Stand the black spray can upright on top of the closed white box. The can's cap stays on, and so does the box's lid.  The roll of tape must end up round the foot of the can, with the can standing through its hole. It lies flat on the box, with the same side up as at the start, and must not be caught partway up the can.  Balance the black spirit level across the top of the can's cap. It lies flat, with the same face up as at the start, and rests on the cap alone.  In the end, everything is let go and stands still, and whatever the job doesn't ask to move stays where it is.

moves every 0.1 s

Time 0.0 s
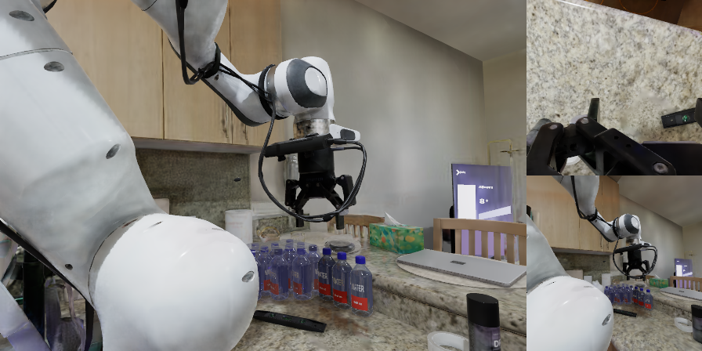C498 R531527390501600495425504566088e453444303

R506501503500500500460
R512502505500500500460
R530506513501501499460
R546509520502501498466
R565517526503502497476
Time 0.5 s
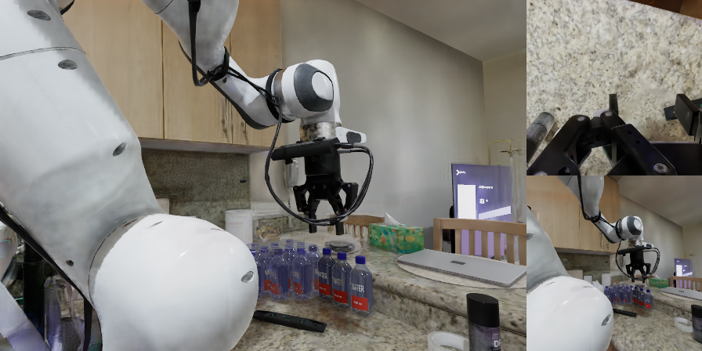C498 R537528393502600497426503567053e457442307

R576524530503502497485
R582531532503502497494
R583536533503502496500
R582540534504502496500
R580543533504503495500
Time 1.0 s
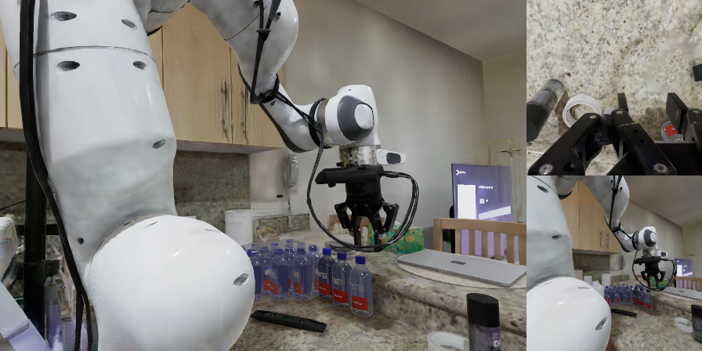C498 R564540404507600504430502571042e476439322

R578546532505503495500
R577548531505503494500
R574552530505502494500
R572555529505502494500
R568560528504502495500
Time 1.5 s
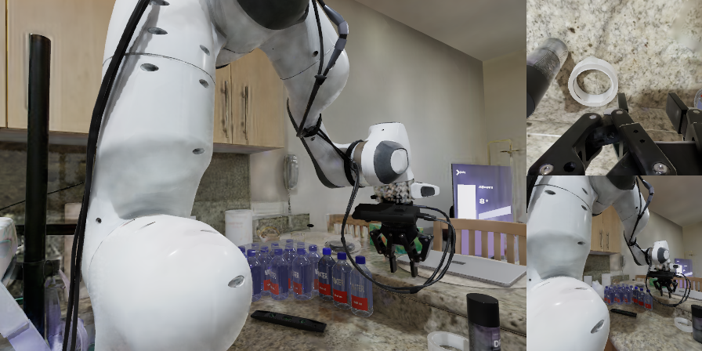C498 R588558415514598511434501575042e497445338

R565564527504502495500
R557565524504502496500
R550566521504501496500
R537558516503501497500
R528550512503500497500
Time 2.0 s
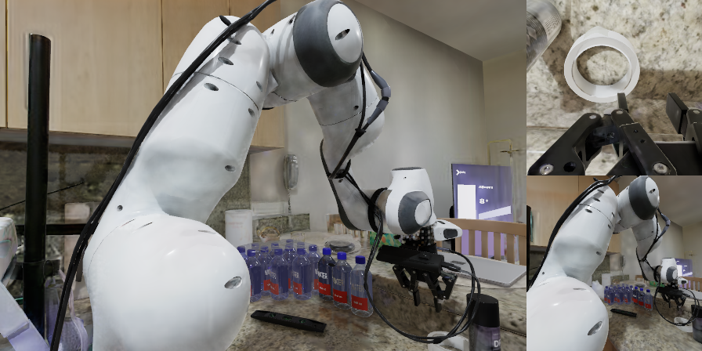C498 R604582422518597515437500578042e514456350

R519535508
R513523505
R509511503
R507503501
R506499500
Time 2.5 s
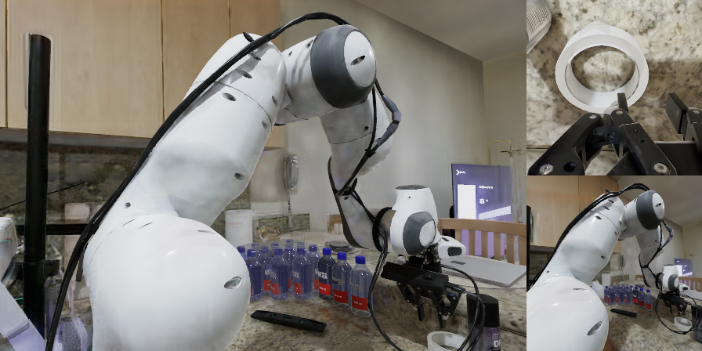C498 R607590424520597516437500578042e520462354

R505498500
R504499499
R503499499
R503500499
hold
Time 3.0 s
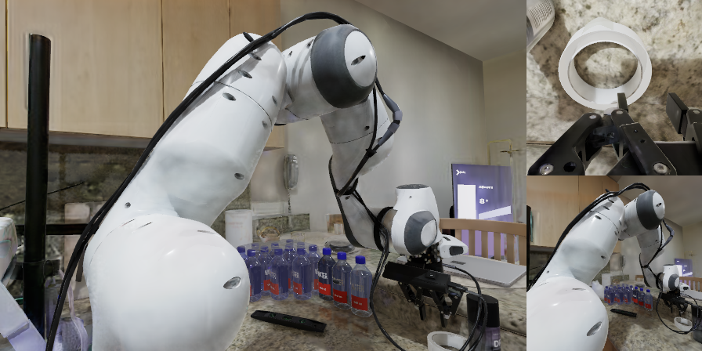C498 R608590423520597516437500577042e520462354

hold
hold
hold
hold
hold
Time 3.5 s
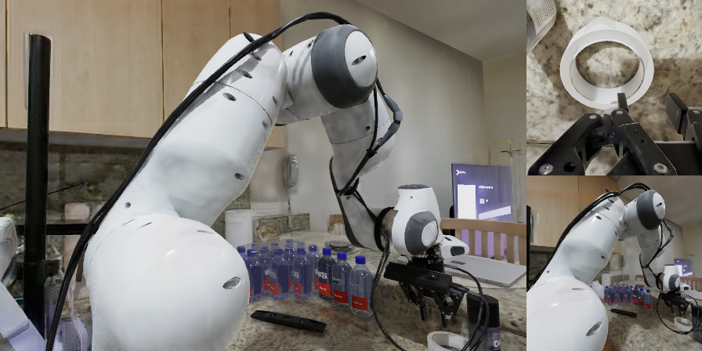C498 R609590423520597516436500577042e520462354

hold
R497505501500502500500
R495511501500503500500
R495521500500505500500
R494529500500507500500
R494531500500506500500
R496528499499505500500
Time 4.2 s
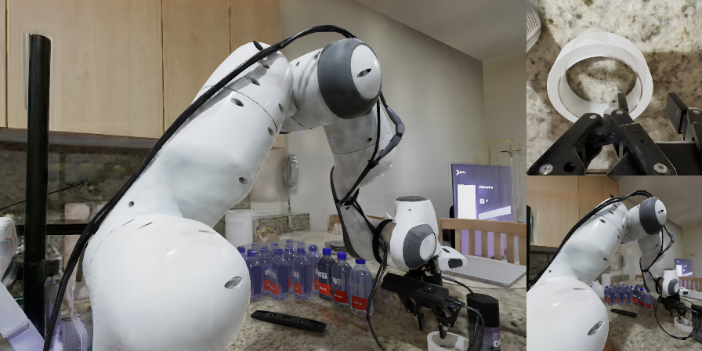C498 R607598424520597517438499579042e522465356

R498520498499504500500
R500512498499503499500
R501505499499503499500
R501501500499503499500
hold
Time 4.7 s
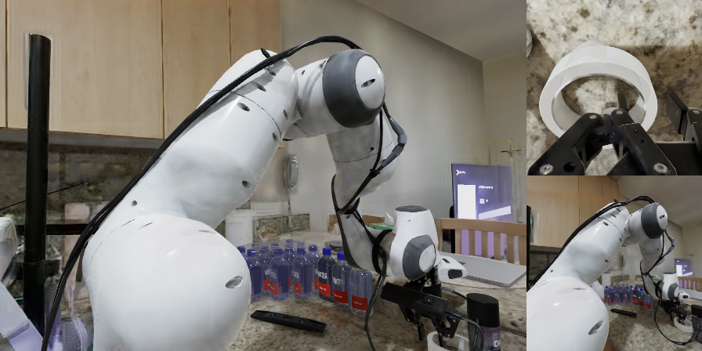C498 R607602424520597516439499579042e524468358

hold
hold
hold
hold
hold
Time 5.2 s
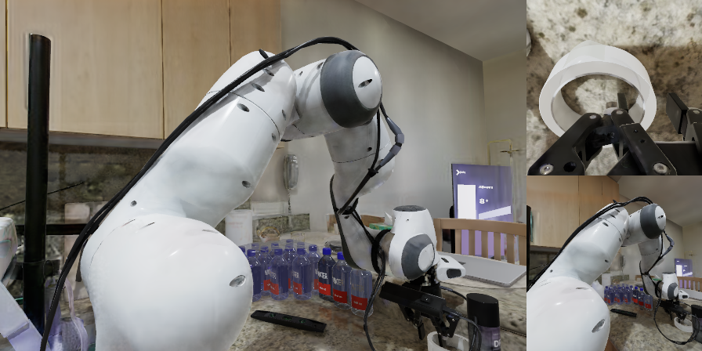C498 R607602424521597515441500581042e523468359

hold
hold
hold
hold
hold
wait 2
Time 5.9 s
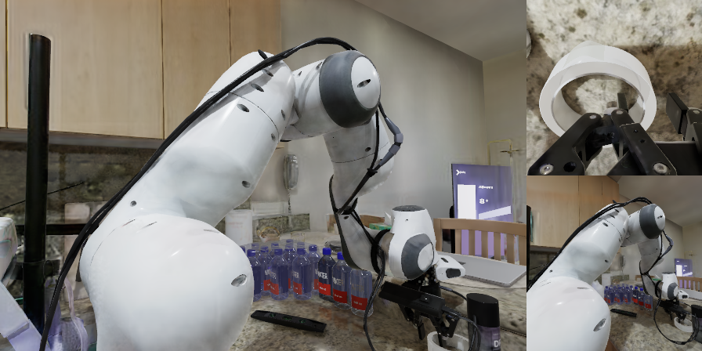C498 R607602424521597515441500581042e523468359

R500499499500500500460
R500499499500500500460
R500499499500500500461
R500499499500500500470
R500499499500500500480
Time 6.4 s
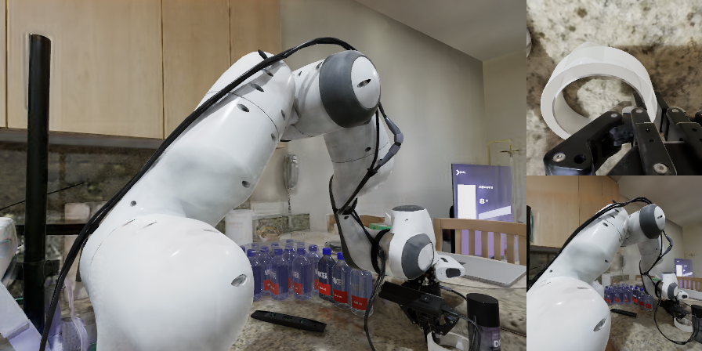C498 R607602424521597515441501581014e523468359

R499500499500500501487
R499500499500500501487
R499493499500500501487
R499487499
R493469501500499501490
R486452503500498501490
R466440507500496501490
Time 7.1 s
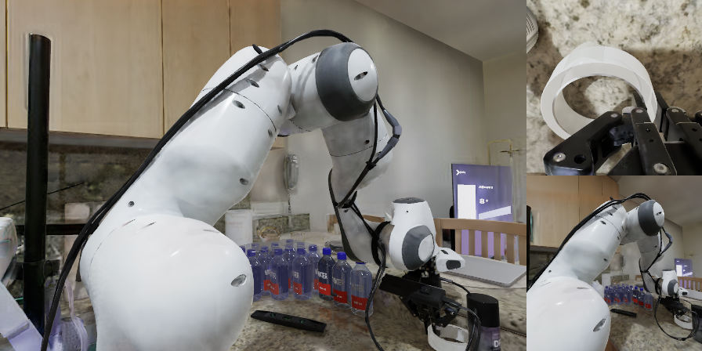C498 R607595425522596515441501580013e520464357

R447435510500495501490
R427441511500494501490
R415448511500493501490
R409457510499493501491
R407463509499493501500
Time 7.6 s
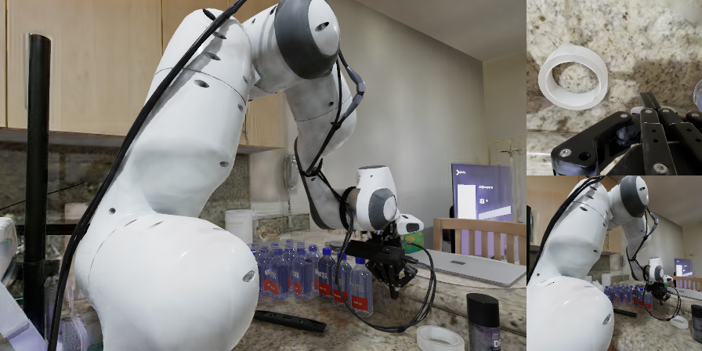C498 R585576432520596518434500575000e505452350

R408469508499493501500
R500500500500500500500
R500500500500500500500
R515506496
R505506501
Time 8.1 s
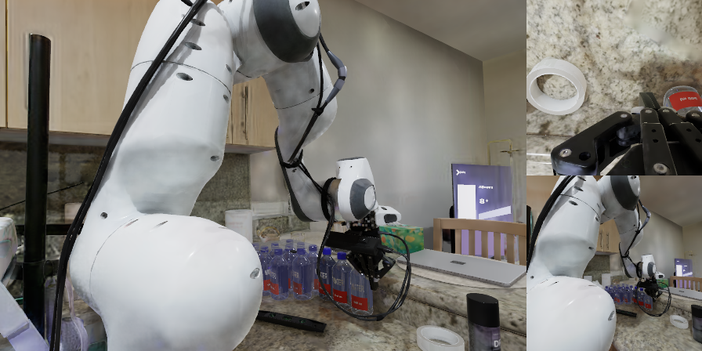C498 R576572433520596518434500575000e499448347

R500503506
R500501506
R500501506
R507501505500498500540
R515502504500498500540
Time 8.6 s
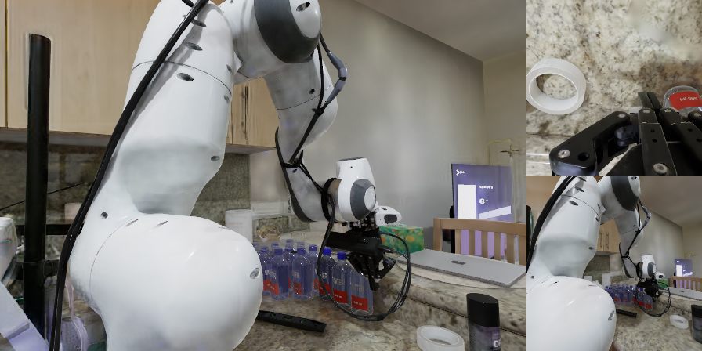C498 R576572434520596518433500575007e500448347

R536505501500498500539
R555508496500499501530
R569518493500500501522
R574529493500500502513
R558539497
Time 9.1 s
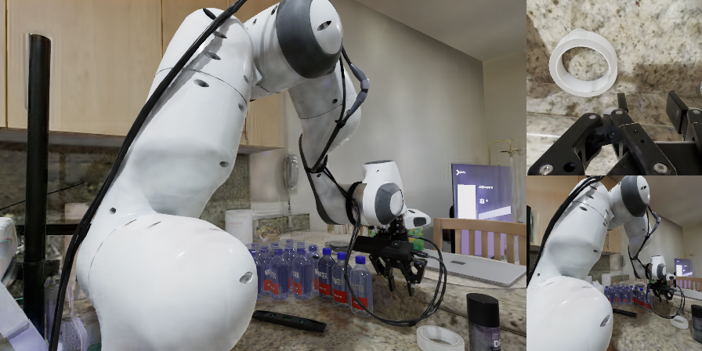C498 R595575431522596517433502574042e508453351

R541546501
R523540506
R512531509
R506517509
R504507507
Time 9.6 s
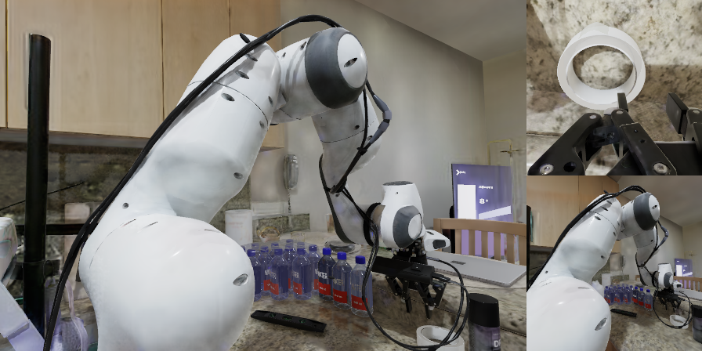C498 R603588430520597516433502574042e517461356

R502501506
R501499505
R500500504
R500500503
hold
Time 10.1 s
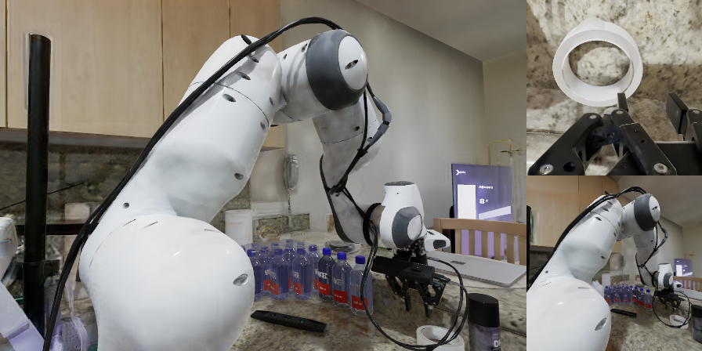C498 R603588432519597517433500574042e517462356

hold
hold
hold
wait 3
R500507498499501500500
R500514495
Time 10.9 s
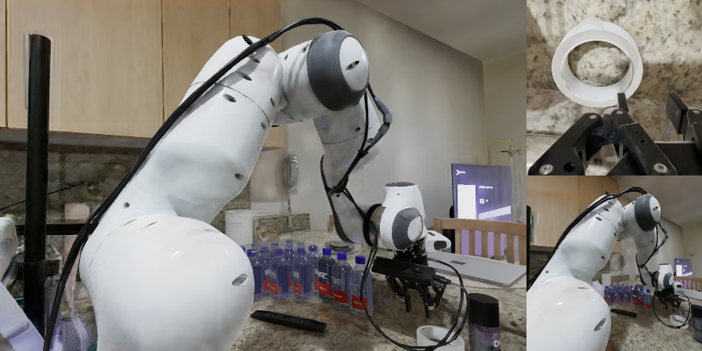C498 R603589432519596518433500574042e518462356

R501526495
R501535494499502500500
R501536495
R501533496
R502524498
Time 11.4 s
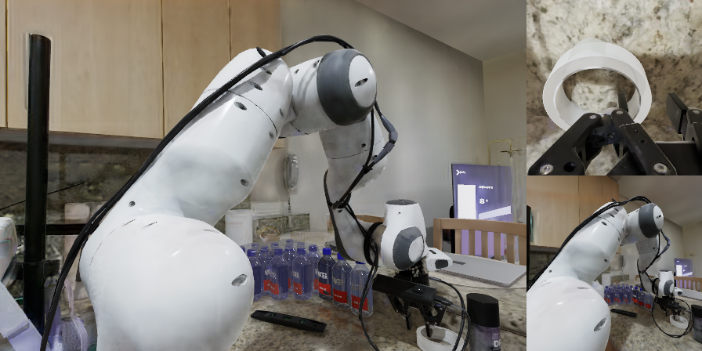C498 R603600430519597517433500574042e522467359

R503515499
R504507500
R504502500
R503499499
R503499499
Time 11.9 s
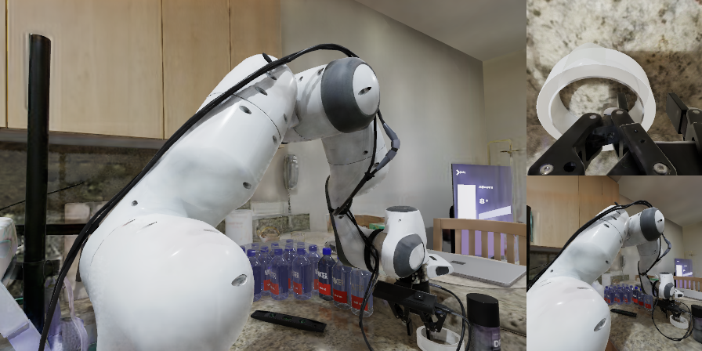C498 R603603430519597517433500574042e523469360

R502499498
R502499498
hold
hold
hold
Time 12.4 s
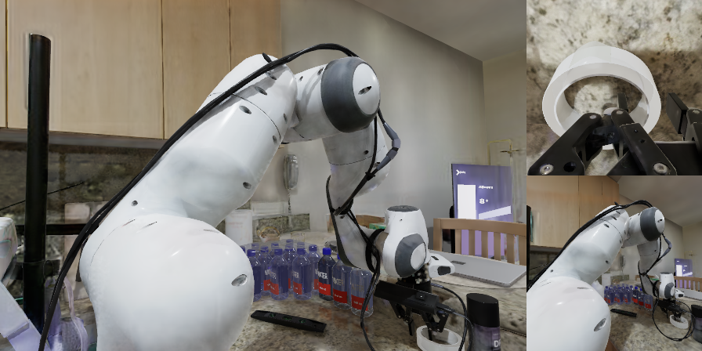C498 R604603430519597517434500575042e523469360

R498500501
R498500501
hold
hold
hold
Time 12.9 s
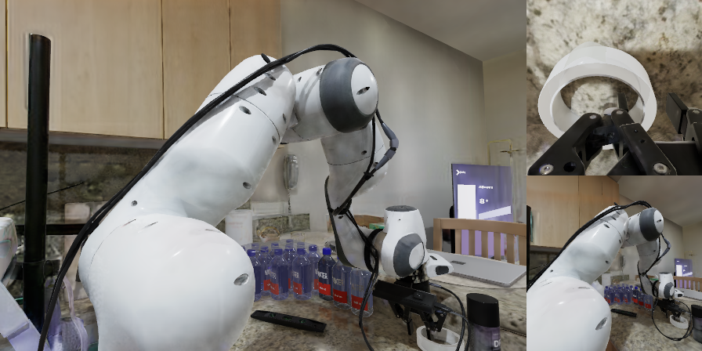C498 R604603430519597517434500575042e523469361

R500500498499500500460
R500500498499500500460
R500500499499500500461
R499500500500500501470
R499500500500500501480
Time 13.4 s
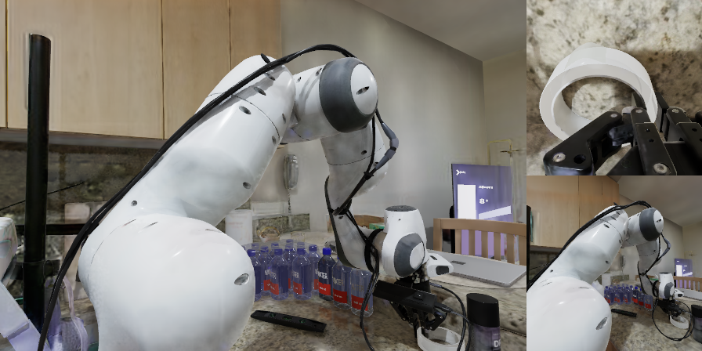C498 R604603430520597517434501575014e523469361

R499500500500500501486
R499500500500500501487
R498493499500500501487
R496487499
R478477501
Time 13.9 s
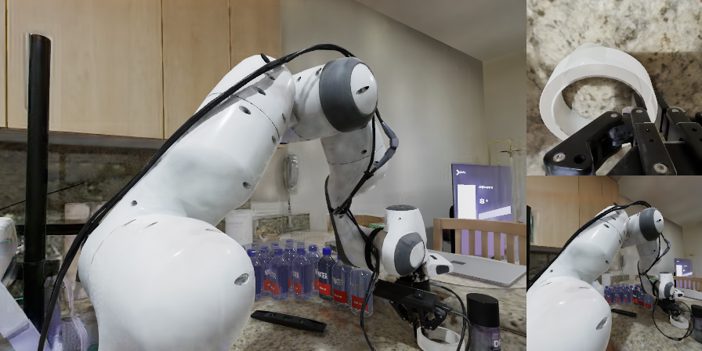C498 R604602430519597516434501575014e521468361

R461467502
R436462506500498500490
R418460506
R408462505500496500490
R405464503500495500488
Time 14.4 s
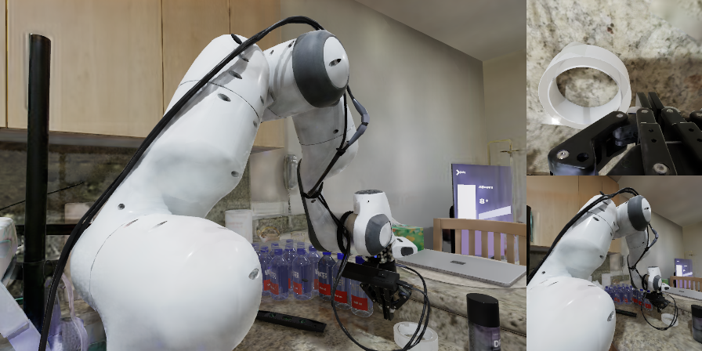C498 R582592437518597517432500573003e510459359

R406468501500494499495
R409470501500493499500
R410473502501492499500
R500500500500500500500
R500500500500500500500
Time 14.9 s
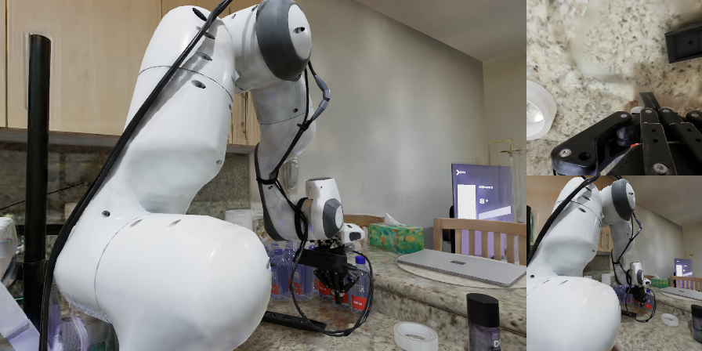C498 R556584442517597517427500568000e496450354

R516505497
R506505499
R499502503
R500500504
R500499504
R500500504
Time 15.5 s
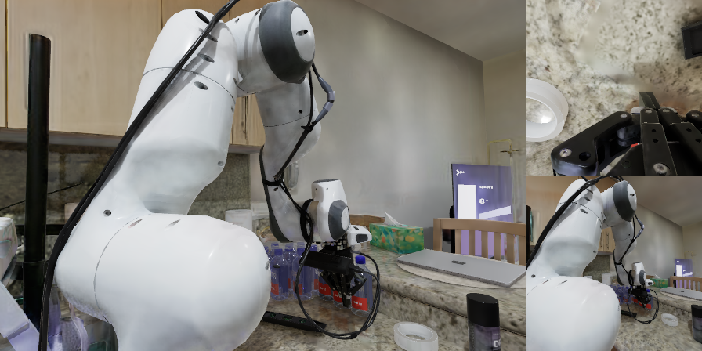C498 R559585440517597516428501570000e498451355

R499500503
R499501502
hold
hold
hold
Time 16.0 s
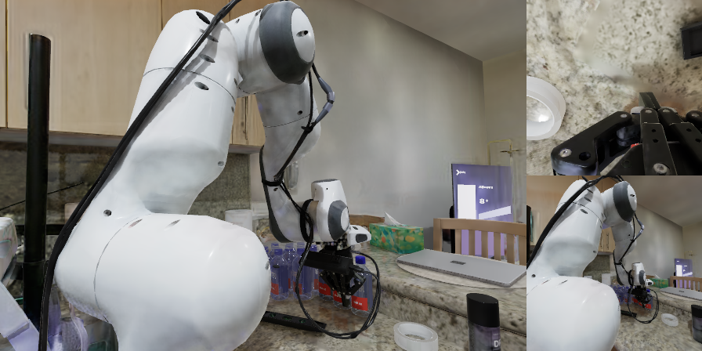C498 R559585441517597517427501568000e498451355

hold
hold
R507499499500499500540
R514499497499497501540
R532497491495491504539
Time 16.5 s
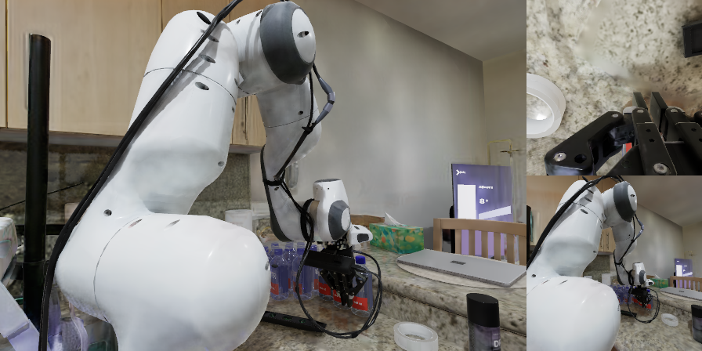C498 R560585441516597517425501567016e499451355

R549496484491485506530
R563495480488479509521
R570495480486475510513
R562502485488478509500
R552510490490482508500
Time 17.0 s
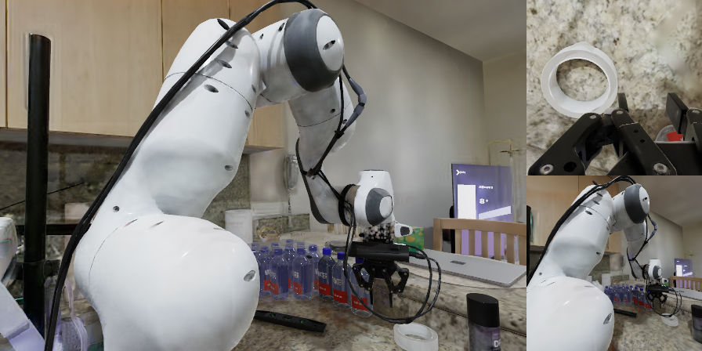C498 R582583432504600506411501546042e509456355

R532517497493488506500
R517519500495492505500
R507514502496495503500
R503507501497498502500
R502501499
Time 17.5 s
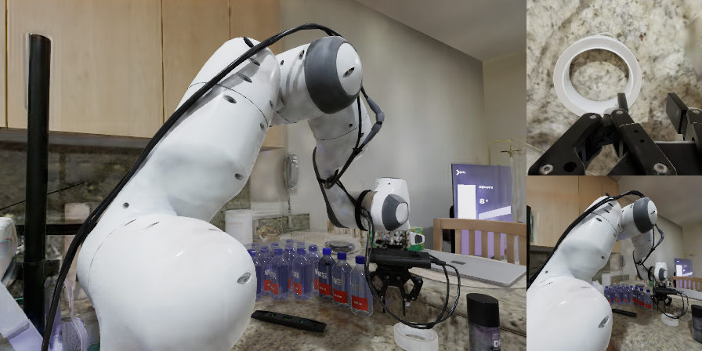C498 R587588433500600502407499537042e516462358

R502498496
R502497495
R502498494
R502498495
R502499496
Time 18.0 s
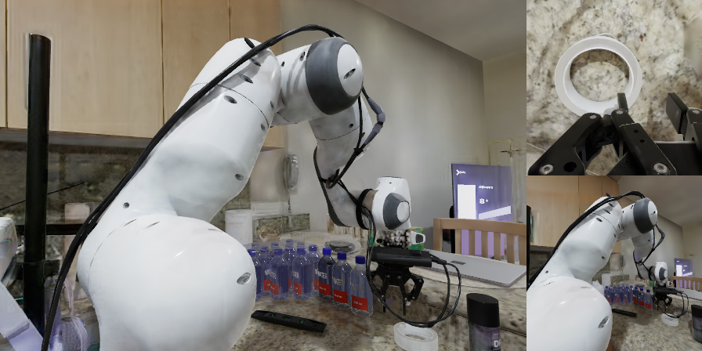C498 R588588433499600501407498538042e516462358

R502500497
R501500498
hold
hold
hold
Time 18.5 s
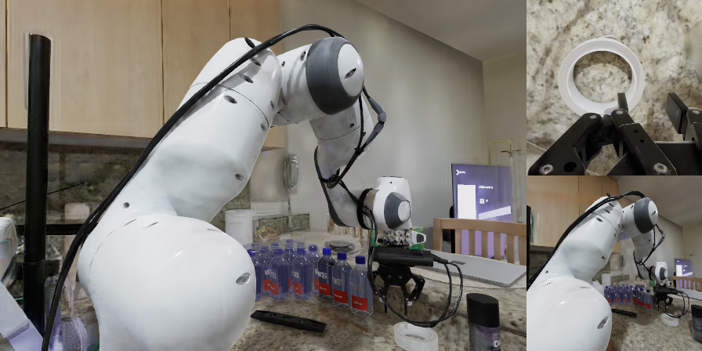C498 R588588432499600500407499537042e517462358

hold
R499507499
R499514498
R499526498500502499500
R500536498500502498500
R501537500501502498500
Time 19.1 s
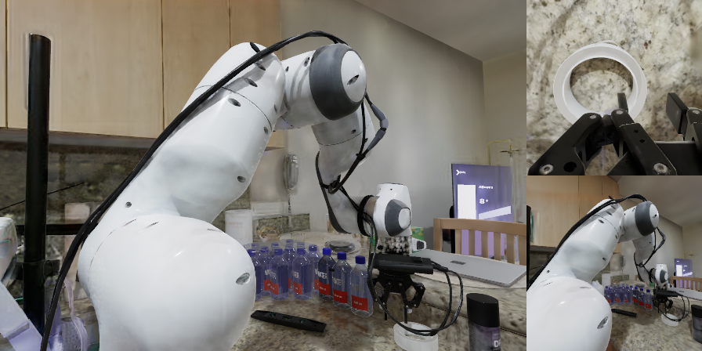C498 R588594431498600499407499538042e518464360

R501535500501502498500
R501526501
R502517501501501497500
R502509502501501497500
R502504502501501497500
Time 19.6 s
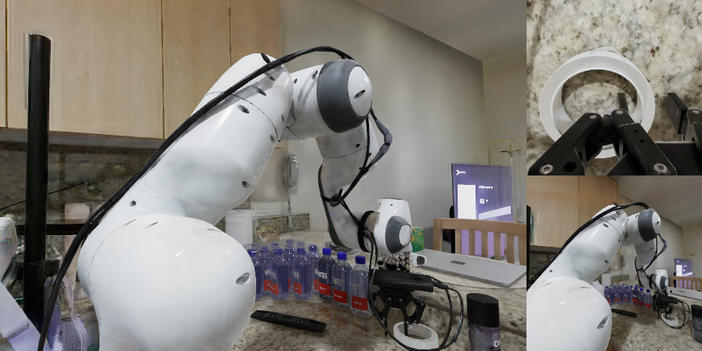C498 R587602431498600499408499538042e521468362

R502502502
R502501502
R502501502
R501501502
R501502501
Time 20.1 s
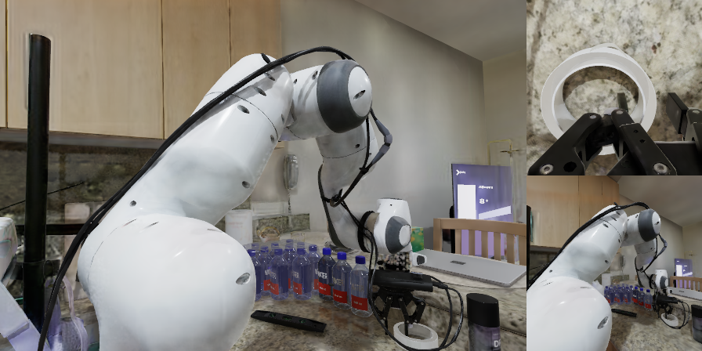C498 R588602432500600500408500539042e521468362

R499502499
R499502498
R500501498
hold
hold
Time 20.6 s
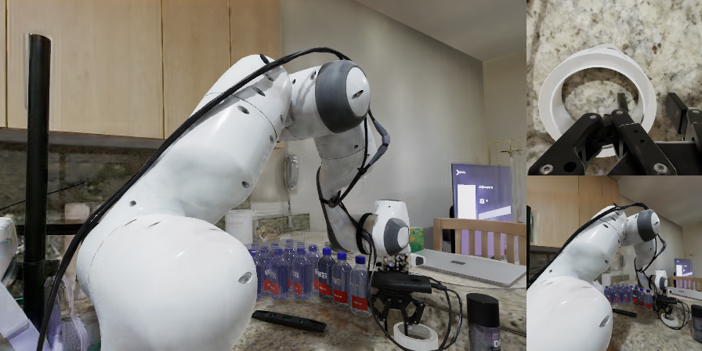C498 R588603431501600499408501539042e520468362

hold
hold
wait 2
R499498500500500501460
R499498500500500501460
R499498500500500501461
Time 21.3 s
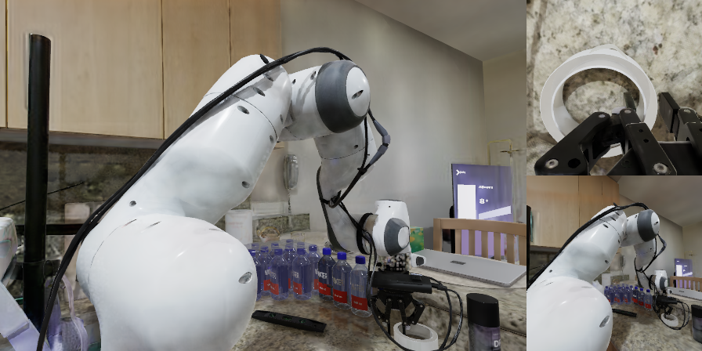C498 R588603431501600499408501539026e520468362

R499498500500500501470
R499498500500500501479
R499498500500500501487
R499498500500500501488
R499498500500500501488
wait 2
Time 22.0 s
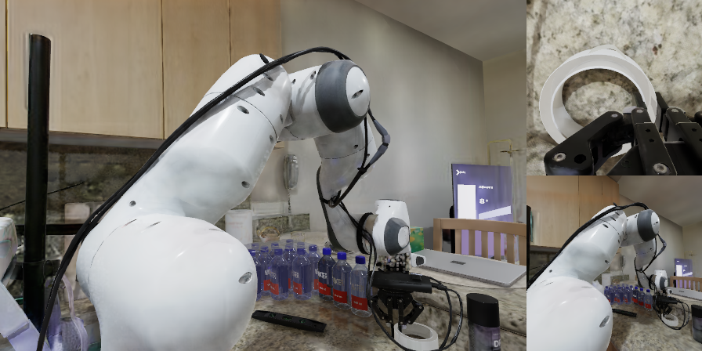C498 R588603431501600499408501539013e520468362

hold
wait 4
R500499501
R501497501
R501494501
R501492500
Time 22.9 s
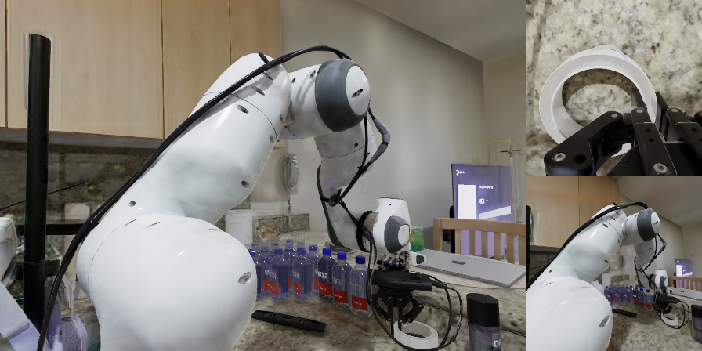C498 R588601431500600499408500540013e520468362

R500493500
R499495499
R499498499
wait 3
R498494499
R497487500
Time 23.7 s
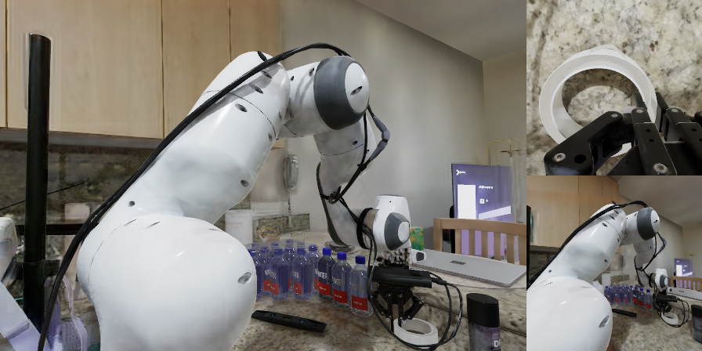C498 R588599432500600499408500540013e519466361

R483473503
R470461505
R450457508
R434456509
R423462510
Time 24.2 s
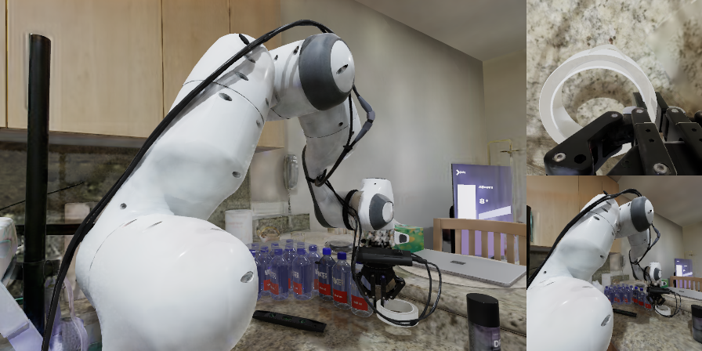C498 R576587436499600500407499537013e512459358

R418467510
R417473509
R419476507500502498490
R420479507500503498490
R422480507500503498490
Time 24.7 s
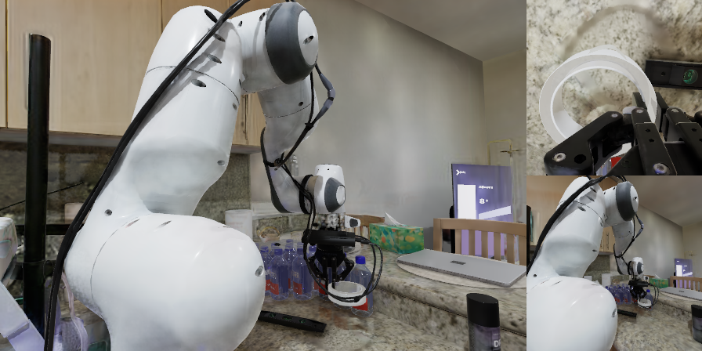C498 R545577443499600500407499536013e498450353

R422482509500503498490
R422483510500503498490
R422485511500503498490
R423486511500503498490
R423488512500503498490
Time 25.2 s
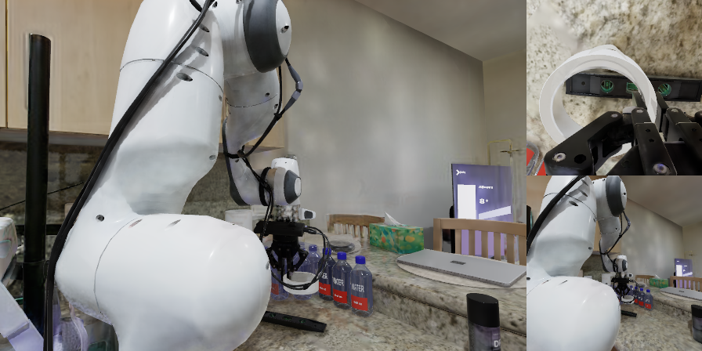C498 R515572449499600500407499537013e487446350

R424489512500503498490
R425491513500503498490
R425492514500503498490
R426494515500503497490
R426495517500503497490
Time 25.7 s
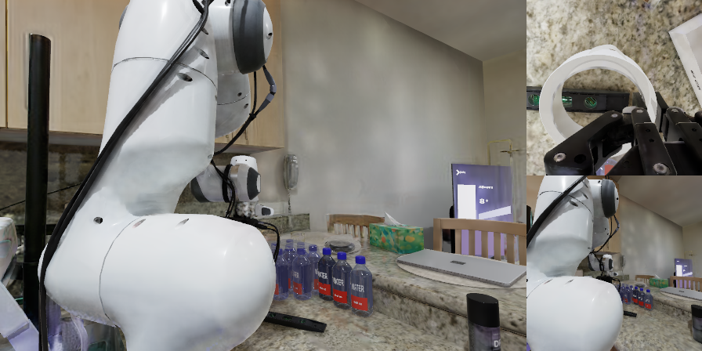C498 R484569453498600499407498537013e480445350

R427497519500502497490
R427500522500502497490
R427506525500502497490
R427511527500502498490
R430519528500503498490
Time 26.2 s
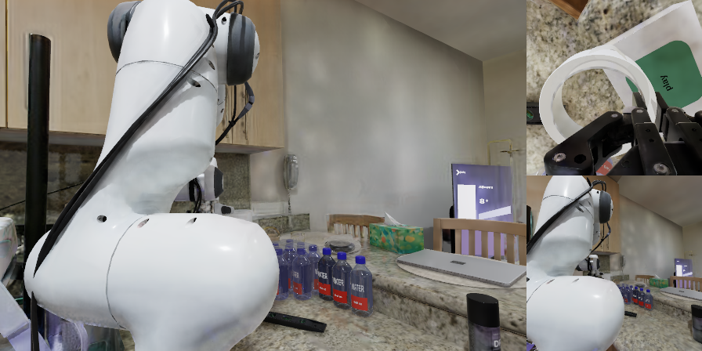C498 R455569458499600500407499537013e476447354

R433524528500503498490
R448531525500503498490
R460535522
R478532519
R489528517502502499490
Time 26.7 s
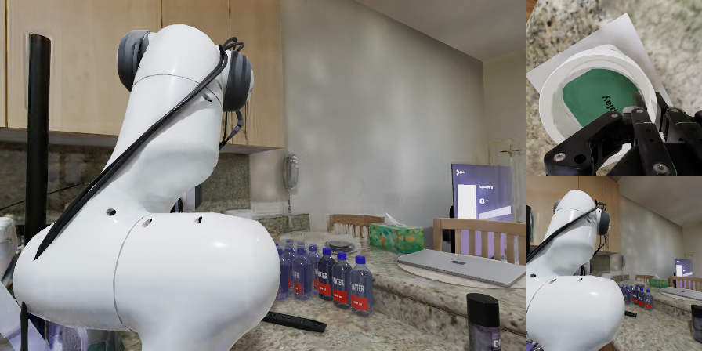C498 R437578461499600497407500537013e473453364

R496519516503502499490
R499512515503502498490
R500507513503502498490
R500504513503502498490
R500504512503502498490
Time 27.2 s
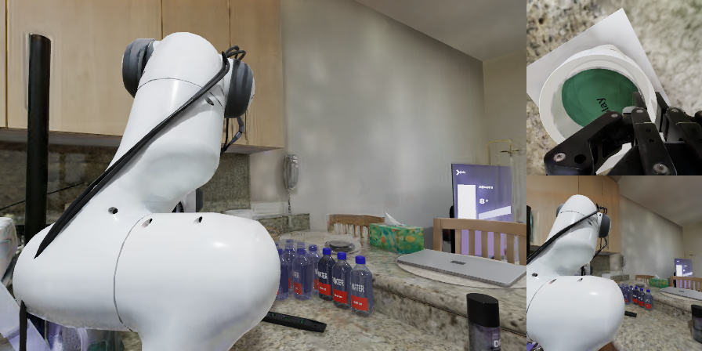C498 R437580463499600498407500537013e474455367

R500505511503502498490
R499505509502502498490
R498505506
R499503504
R500501502
